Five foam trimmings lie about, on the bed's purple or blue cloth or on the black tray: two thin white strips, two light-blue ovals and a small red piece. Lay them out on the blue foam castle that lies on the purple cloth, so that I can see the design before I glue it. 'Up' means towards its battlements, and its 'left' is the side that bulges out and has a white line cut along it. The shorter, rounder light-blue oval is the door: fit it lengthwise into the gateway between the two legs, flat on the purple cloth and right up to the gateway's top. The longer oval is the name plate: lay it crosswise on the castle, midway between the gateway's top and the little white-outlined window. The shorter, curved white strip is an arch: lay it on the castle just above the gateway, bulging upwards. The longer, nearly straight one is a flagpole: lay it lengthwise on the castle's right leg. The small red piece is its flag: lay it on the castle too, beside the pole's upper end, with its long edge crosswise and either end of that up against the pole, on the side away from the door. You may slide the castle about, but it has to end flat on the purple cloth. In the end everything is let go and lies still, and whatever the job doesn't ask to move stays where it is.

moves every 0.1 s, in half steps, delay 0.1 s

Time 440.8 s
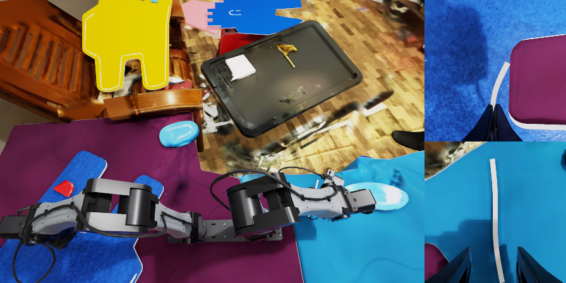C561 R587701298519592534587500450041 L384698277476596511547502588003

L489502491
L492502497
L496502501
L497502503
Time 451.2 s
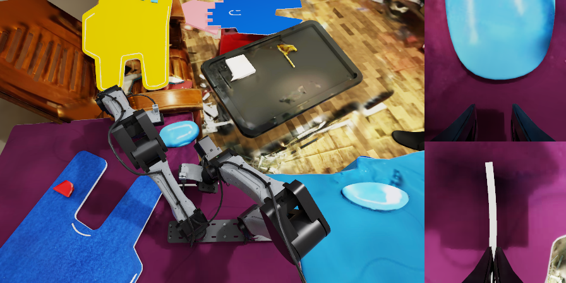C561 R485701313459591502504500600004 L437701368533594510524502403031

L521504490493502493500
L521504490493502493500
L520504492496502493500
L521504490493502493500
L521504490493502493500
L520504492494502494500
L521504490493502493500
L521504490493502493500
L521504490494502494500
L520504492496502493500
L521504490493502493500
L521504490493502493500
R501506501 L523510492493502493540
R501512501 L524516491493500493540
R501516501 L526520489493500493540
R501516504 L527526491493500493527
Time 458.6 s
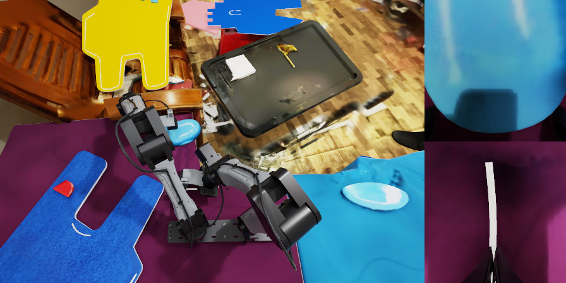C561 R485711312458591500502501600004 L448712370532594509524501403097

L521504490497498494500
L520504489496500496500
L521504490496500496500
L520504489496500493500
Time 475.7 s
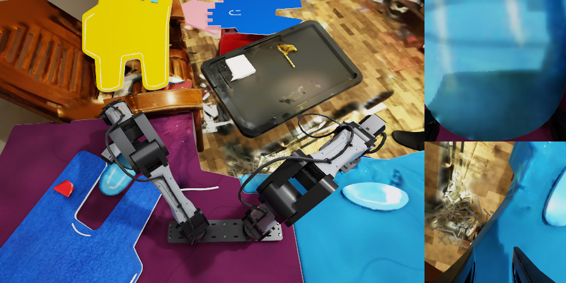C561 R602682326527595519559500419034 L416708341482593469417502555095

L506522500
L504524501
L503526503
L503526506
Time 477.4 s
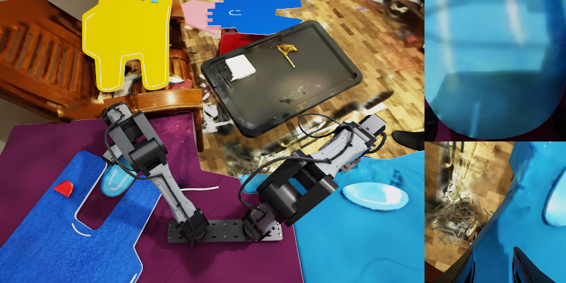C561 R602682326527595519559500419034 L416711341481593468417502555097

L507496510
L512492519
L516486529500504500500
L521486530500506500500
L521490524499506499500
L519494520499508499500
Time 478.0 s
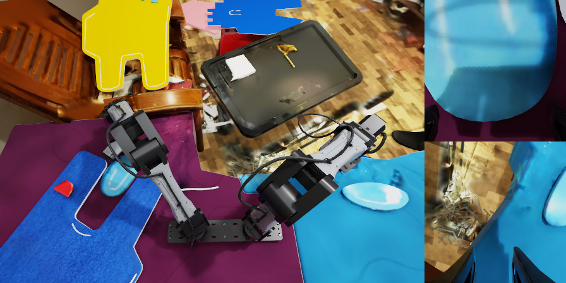C561 R602682326527595519559500419034 L416709345480593470418501557097

L517496517497506500500
L515496516497506500500
L514500517499508501500
L510504516499510501500
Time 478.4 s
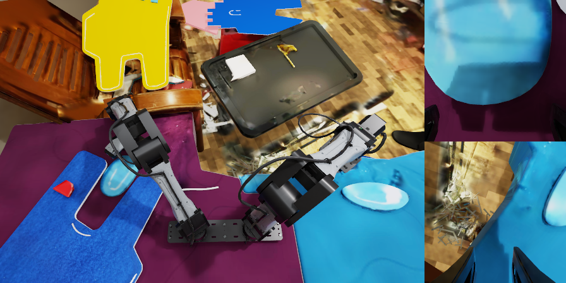C561 R602682326527595519559500419034 L418708347479593470419501559097

L507510513499510501500
L505516511499510501500
L505516511499508501500
L504516510499508501500
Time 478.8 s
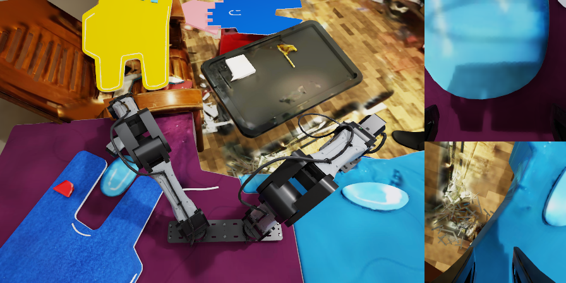C561 R602682326527595519559500419034 L419709348478593470420501561097

L506512506500506500500
L506510506
L507510504
L507508504
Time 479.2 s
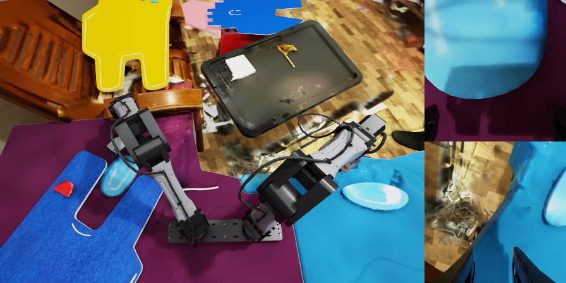C561 R602682326527595519559500419034 L418709349478593470421500561097

L507508504
L507508504
L507508504
L507508504
L507508504
L507508504
L507508502
L506506500
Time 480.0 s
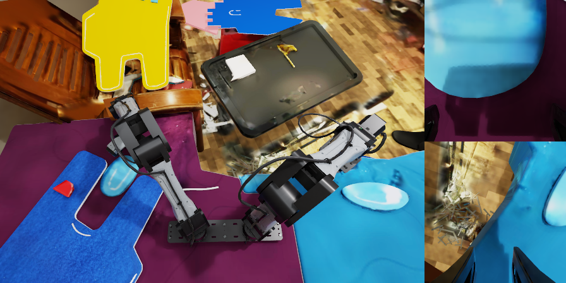C561 R602682326527595519559500419034 L419710349477593471422500562097

L503504500
hold
hold
R500502500500500500540 L500500500499500501460
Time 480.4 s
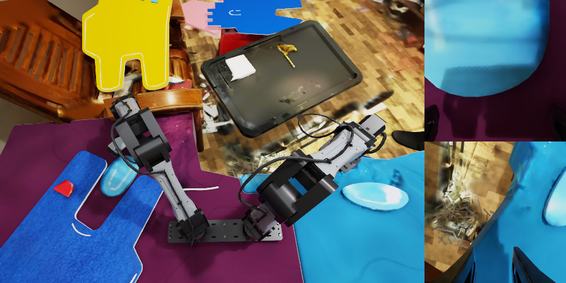C561 R602682326527595519559500419034 L419710349477593471422501563097

R500502500500500500540 L500500500499500501460
R500502500500500500540 L500500500499500501472
R500502500500500500526 L500500500500500500491
R500502500500500500515
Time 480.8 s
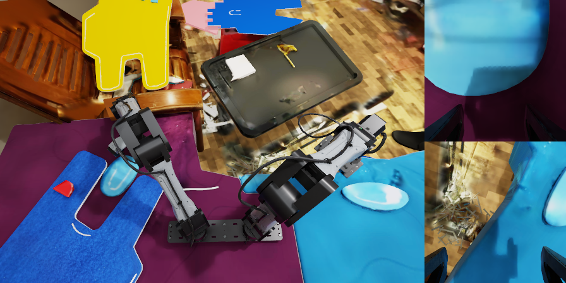C561 R602682326527595519559500419089 L419710349477593471422501563052

hold
hold
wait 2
R504506496499506501500 L492500483500496500500
R513510490500512500500 L484500466500492500500
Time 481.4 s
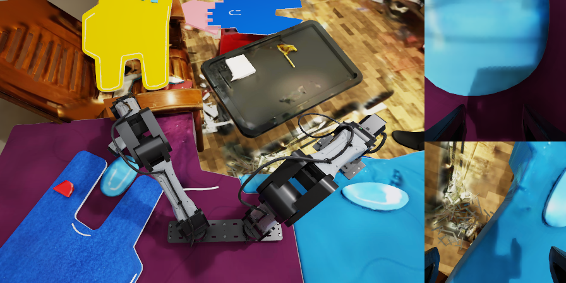C561 R602682326527594519559500419098 L419711349477593471422501563050

R523520483500520500500 L475498451500488500500
R532528475500528500500 L467492443501484501500
R539538468497534500500 L463492433501482501500
R544544465497538500500 L464492431501482501500
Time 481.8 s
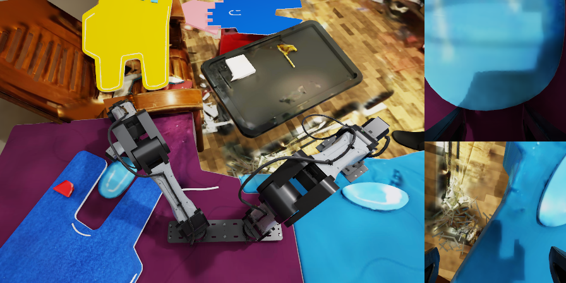C561 R606682324530594518551500414098 L417712343479593469419501559049

R547550463496540501500 L466492436501482501500
R546548461496540501500 L466492436503484500500
R547546460497540500500 L467492437503486500500
R546546458497540500500 L469492436503490500500
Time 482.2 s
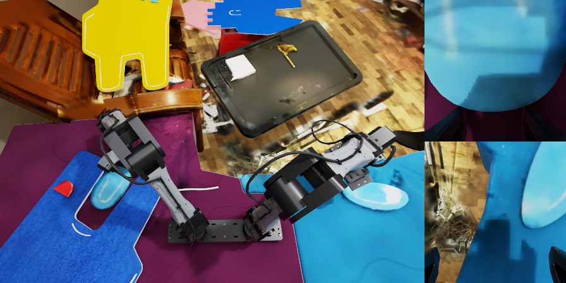C561 R612688318533594512535500406098 L412711333481592467415501552049

R545548457497540500500 L469492441
R543548456497540500500 L470492446
R539546457497540500500 L473492451
R538544455497538500500 L475490454
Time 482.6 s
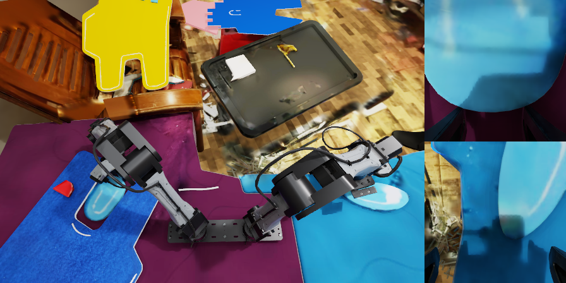C561 R619693312535593506516500401098 L407712324483593466413502549049

R532540461497534500500 L478492460
R526538464496530501500 L479492464
R519534471496524501500 L484492471
R516530476496520501500 L486492477
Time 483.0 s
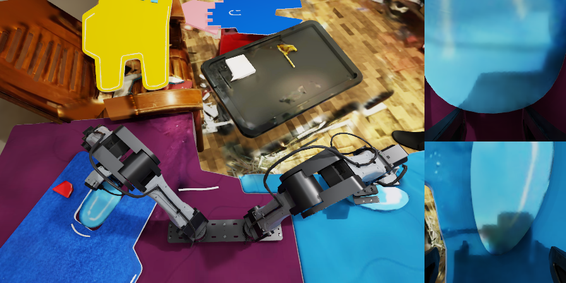C561 R624696306536593501501501400098 L405712319483593467413502549049

R512524483496514501500 L490490484
R506520489496510501500 L493490487
R503518492494506503500 L495492489
R500518492494504503500 L495490489
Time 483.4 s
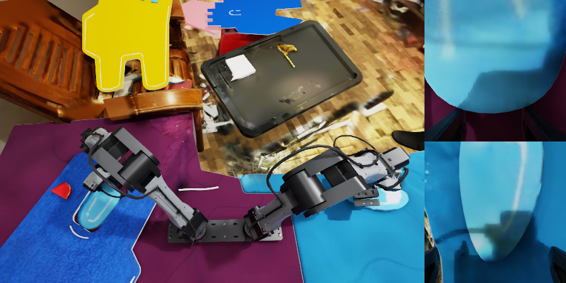C561 R625698305537593499495501400098 L404712318483593467413502550049

R500518492496504504500 L499484499
R499518493496504504500 L504476510
R499518493496504504500 L508452514
R499518493496504504500 L508428517
R499518493496504504500 L511412523503500503500
R499518493496504504500 L519404523504502504500
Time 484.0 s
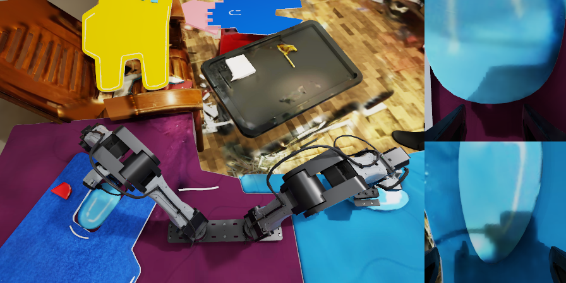C561 R625698305537593499495501400098 L405708319484593466414503550049

R500516494496504504500 L541418525504508504500
R500510494 L559438529504512501500
R500504497 L572458531504516501500
L580472528504518499500
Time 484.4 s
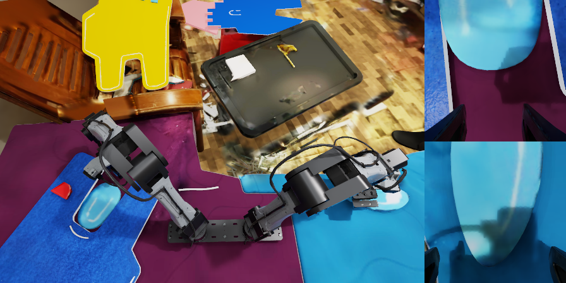C561 R625700304535593497493500400098 L411699325480593468417502556049

L582478524504518499500
L579476527508518500500
L579476524508518500500
L579476524511518500500
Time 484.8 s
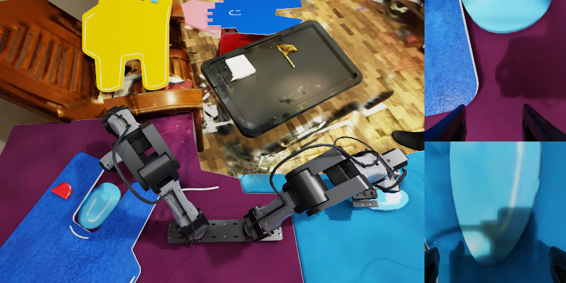C561 R625700304536593497493499400098 L426698329477592470427504568049

L579478521511520500500
L580480520513520499500
L580482517513520499500
L580482514513520499500
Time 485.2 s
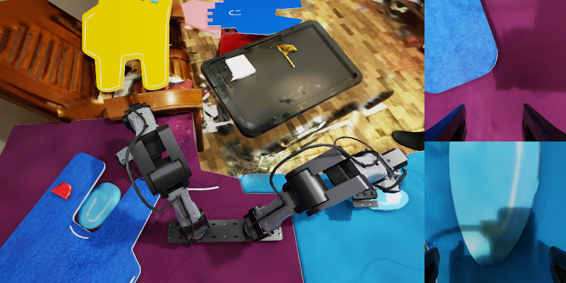C561 R625700304536593497493499400098 L437697331474593473437504577049

L582484507511520497500
L582484504513522496500
L582484499513522496500
L581486494511522495500
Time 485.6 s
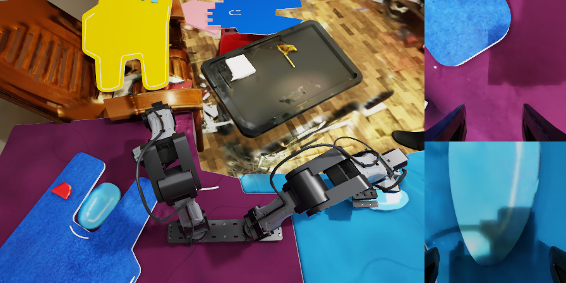C561 R625700304535593497493499400098 L451696331471593479450504586049

L581486489511522495500
L581488483510522493500
L581488475509524494500
L580490470507524493500
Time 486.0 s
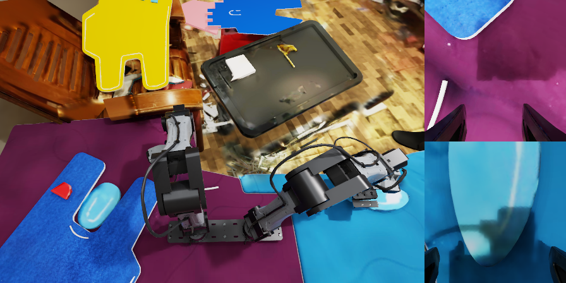C561 R625700304535593496493499400098 L464695329469594486465502594049

L576496463506526492500
L572502456504524493500
L563510453503524492500
L555514456503520492500
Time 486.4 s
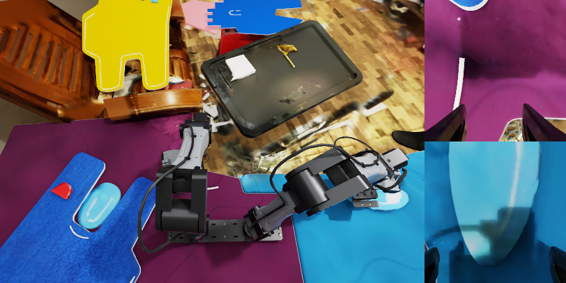C561 R625700304535593497493499400098 L476696324469595493483502599049

L543512464504514493500
L536510474506510492500
L530508482507508493500
L526508486507506493500
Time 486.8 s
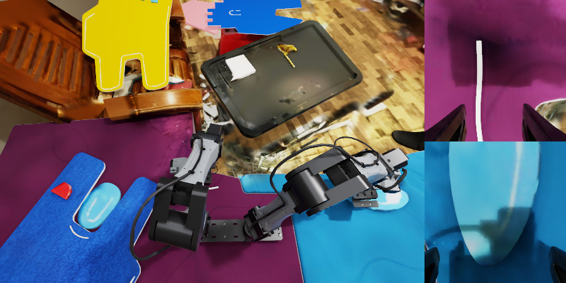C561 R625700304535593497493499400098 L482699317469595496495503600049

L523506489506504492500
L520504492506502492500
L517502492506502492500
L519504490506502492500
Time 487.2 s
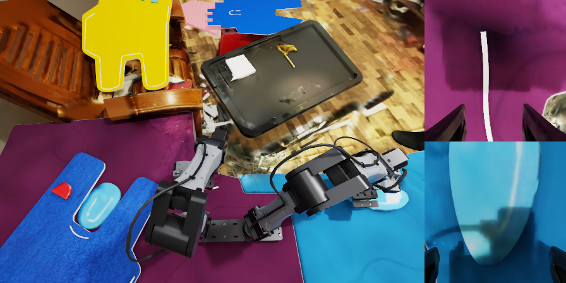C561 R625700304535593497493499400098 L484700315470595497500503600049

L517504489504502493500
L516502493504500493500
L513498499506498494500
L511496500506496494500
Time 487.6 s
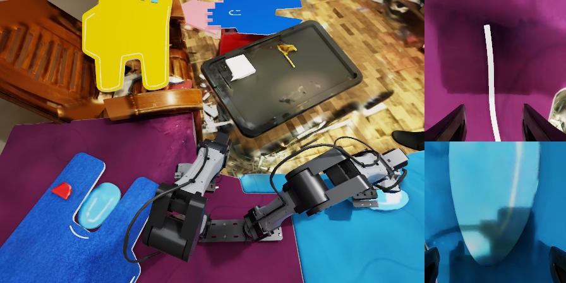C561 R625700304535593497493499400098 L486702313470595498503503600049

L508496500506496494500
L507496502506496494500
L506496500504496493500
L507496502504496493500
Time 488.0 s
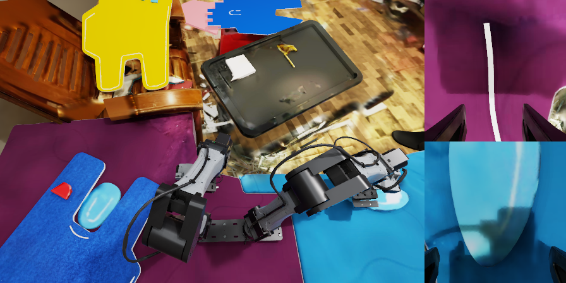C561 R625700304535593497493499400098 L486702313470595499503502600049

L506496500504496493500
L507496502504498493500
L507496502504498493500
L508498500503498494500
L508498500503498494500
L506498500503496494500
L506498500503496494500
L506498500503496494500
L507498499503498494500
L506498500503498494500
L506496500503496494500
L506496500503496494500
L506496500503498494500
L506496500503498494500
L506496500503498494500
L506496500503496494500
L507496502503496494500
L506496500503498494500
L506498500
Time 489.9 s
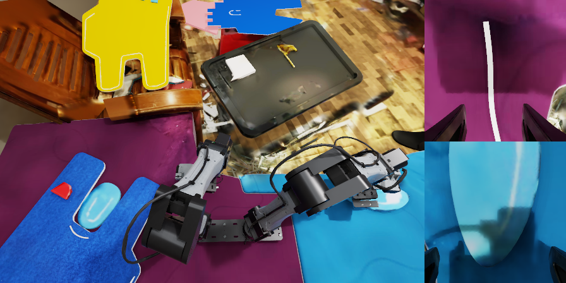C561 R625700304535593497493499400098 L486701313471596499503502600049

R503504500 L504502499504498496490
R507510502 L501506499503498497490
R510514502 L500510497501496496495
R511514503 L500508500
R514510503 L501508501
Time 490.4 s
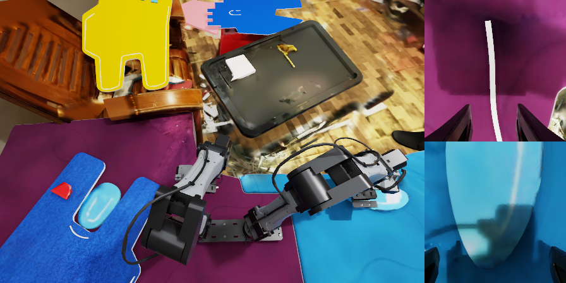C561 R625702304534594496493498400098 L486703312471596499503502600040

R517510503 L500510500
R517512503 L499512499
R517510503 L499512499
R516510502 L500510500
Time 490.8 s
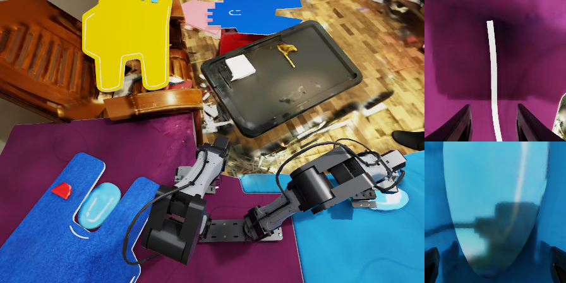C561 R626704304534594496493498400098 L486704312471596499502502600040

R516510502 L500510503
R516512502 L499512501
R516512502 L499512501
R513514502 L500512500500498497500
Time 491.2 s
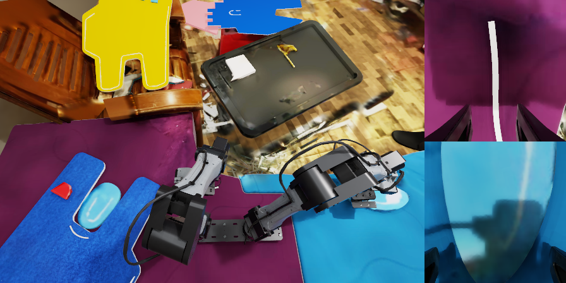C561 R628707305534594496493498400098 L485706311471596499502501600040

R511514500 L501512501
R510514502 L501514501
R508516500 L500512503
R504518499 L501512504
